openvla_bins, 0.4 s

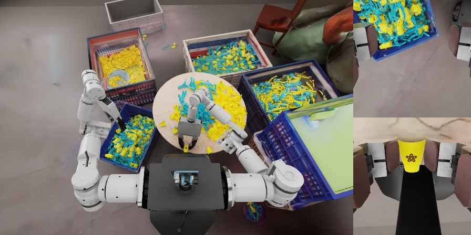R 72 218 1394, -7 71 70, 98 18 -9, 40. L -392 44 1258, 4 53 85, 74 56 -38, 102. Camera 1354, -1 -46 -89

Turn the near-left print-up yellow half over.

128 128 130 128 128 128 82 128 128 128 128 128 128 255
